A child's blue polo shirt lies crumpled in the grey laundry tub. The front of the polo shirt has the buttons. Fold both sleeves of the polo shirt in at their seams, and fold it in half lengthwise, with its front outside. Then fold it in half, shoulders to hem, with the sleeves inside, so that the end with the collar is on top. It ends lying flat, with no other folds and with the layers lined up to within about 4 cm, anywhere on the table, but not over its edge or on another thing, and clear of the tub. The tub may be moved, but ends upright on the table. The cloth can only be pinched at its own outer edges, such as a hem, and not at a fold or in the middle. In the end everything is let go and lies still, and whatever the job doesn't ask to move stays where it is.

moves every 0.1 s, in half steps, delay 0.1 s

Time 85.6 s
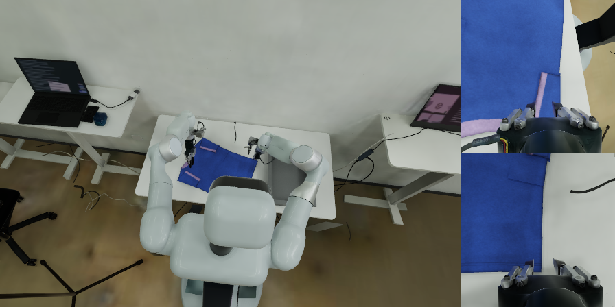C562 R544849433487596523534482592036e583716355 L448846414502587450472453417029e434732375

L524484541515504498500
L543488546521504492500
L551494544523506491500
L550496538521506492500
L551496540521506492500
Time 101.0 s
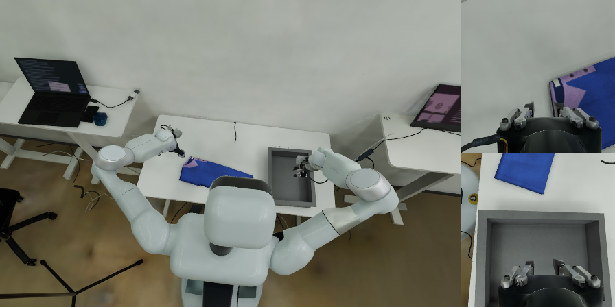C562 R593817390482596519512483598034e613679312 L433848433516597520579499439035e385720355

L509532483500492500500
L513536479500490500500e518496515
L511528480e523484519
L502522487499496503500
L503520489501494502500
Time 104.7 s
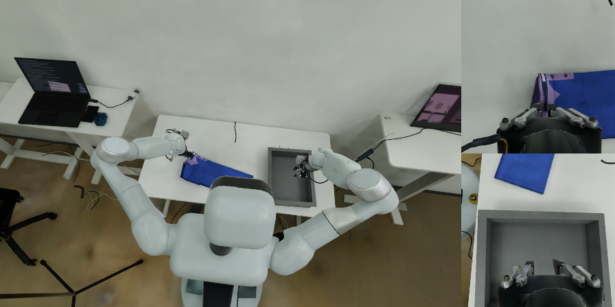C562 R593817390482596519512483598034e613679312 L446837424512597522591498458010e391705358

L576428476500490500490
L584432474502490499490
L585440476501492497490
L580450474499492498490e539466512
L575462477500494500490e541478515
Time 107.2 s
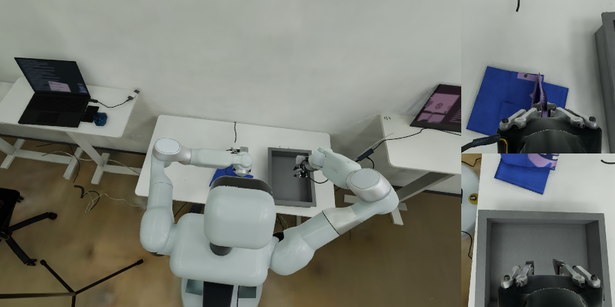C562 R593817390482596519512483598034e613679312 L524836398507597525599496488010e434736375

L524534490e521562488
L523530484
L524524490
L523524491
L518522494e517532490
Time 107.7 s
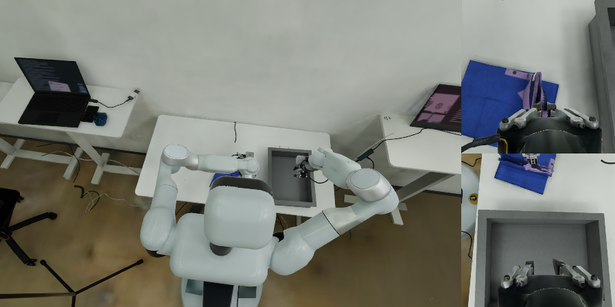C562 R593817390482596519512483598034e613679312 L531844396507597525599496488010e440746373

L513518495e513532490
L513514490
L511510496
L511510496
L513512495
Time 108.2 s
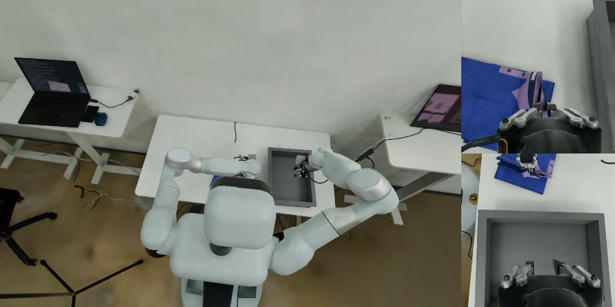C562 R593817390482596519512483598034e613679312 L534848395507597525599496488010e443751372

L511512496
L507506496500500500514
L503502498500498500510
L502502499500500500508
hold
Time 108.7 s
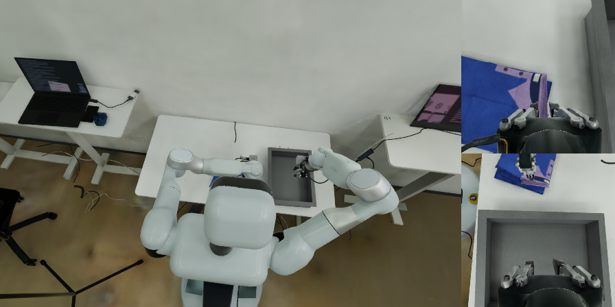C562 R593817390482596519512483598034e613679312 L536849394507597525599496488019e445752371

hold
hold
L502500499498500501520
L502500499500500500520
L502500499500500500514
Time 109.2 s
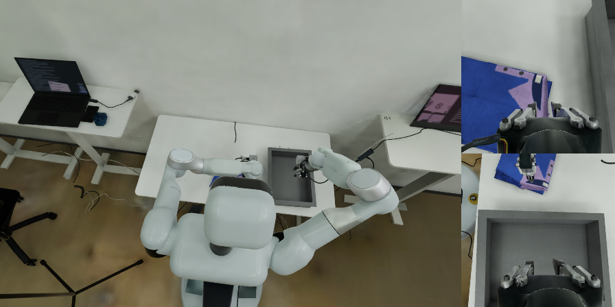C562 R593817390482596519512483598034e613679312 L536850394507597525599496488031e445752371

hold
hold
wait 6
L498478497
L498456492
L495426491
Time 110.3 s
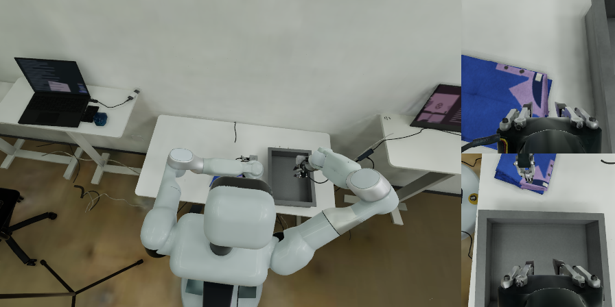C562 R593817390482596519512483598034e613679312 L535847393506597524599497488040e445751372

L488412488
L478420490502504499500e463470508
L469434490502508499500e455474506
L454452492502510499500
L449460495502510499500
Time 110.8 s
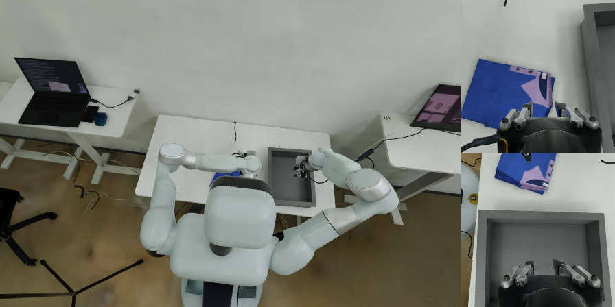C562 R593817390482596519512483598034e613679312 L529830390507597524599497485040e436743374

L444466496500510500500
L446464495500510500500
L444464496502510499500
L450468494502510499500e445456493
L470478497500506500500e468458498
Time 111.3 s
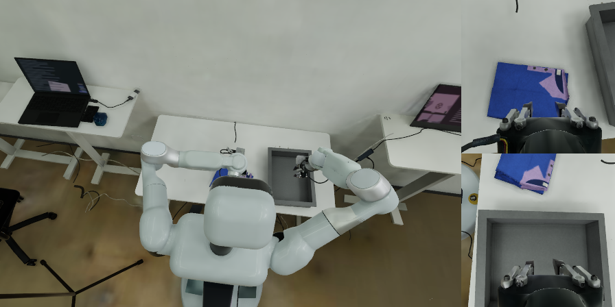C562 R593817390482596519512483598034e613679312 L515822389509597524597497476040e421737372

L472480500503506501500
L471484498
L472484500500504500500
L480486498
L484488500502504499500e484472496
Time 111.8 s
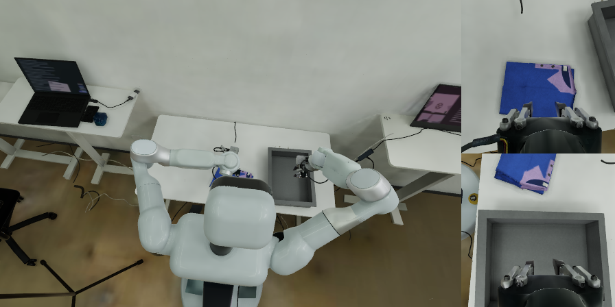C562 R593817390482596519512483598034e613679312 L508817388510597523596497472040e413731371

L487490498e487470498
L485490502
L487490501
L486492499500502500500
L490492499
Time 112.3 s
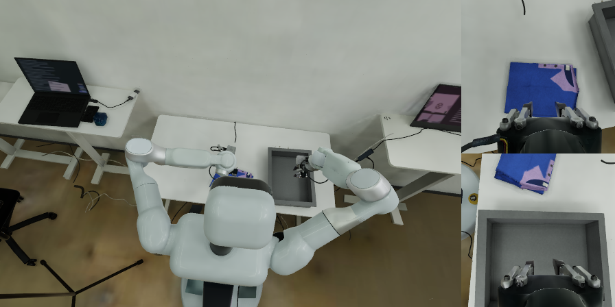C562 R593817390482596519512483598034e613679312 L505815388510597524595497470040e410727370

L496496500
hold
Le500488500
Le500488500
hold
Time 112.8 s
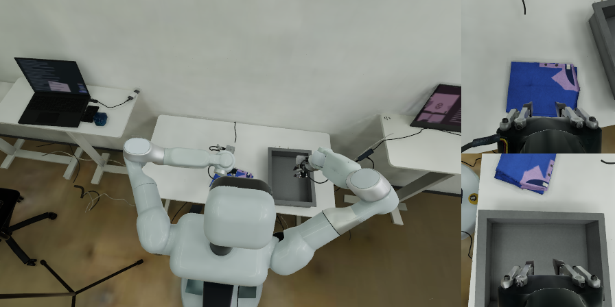C562 R593817390482596519512483598034e613679312 L504815388510597523595497469040e409726370

hold
hold
hold
hold
hold
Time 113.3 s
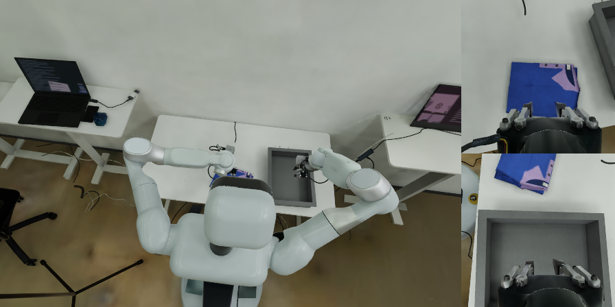C562 R593817390482596519512483598034e613679312 L504815388510597524595497469040e409725370

hold
hold
hold
hold
hold
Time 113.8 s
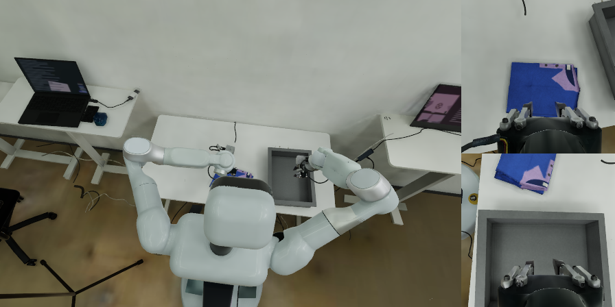C562 R593817390482596519512483598034e613679312 L504815388510597524595497469040e409725370

hold
hold
hold
hold
hold
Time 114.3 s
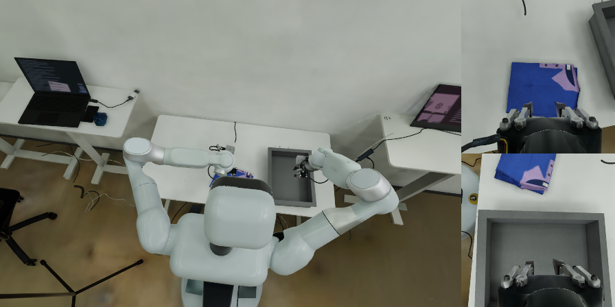C562 R593817390482596519512483598034e613679312 L504815388510597524595497469040e409725370

done
